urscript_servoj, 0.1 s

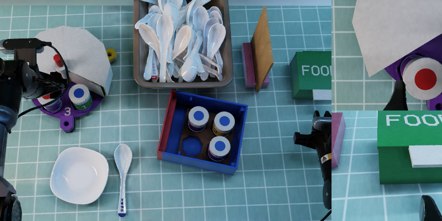R joints -4 108 -22 0 -56 0, 379 -325 51, 89 -7 -44, -7 -100 2, 17. L joints 1 105 -83 -1 53 1, 430 309 123, 30 1 -95, 2 -100 0, 59. Camera 53 40 1034, 33 0 -94, -1 -100 0
servoj([-0.0690, 1.8785, -0.3834, 0.0061, -0.9692, -0.0016]) # right
rq_move(211) # right
servoj([0.0228, 1.8369, -1.4416, -0.0240, 0.9267, 0.0220]) # left
rq_move(104) # left

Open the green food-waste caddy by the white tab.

servoj([-0.0663, 1.8827, -0.3913, 0.0102, -0.9645, -0.0025]) # right
rq_move(102) # left
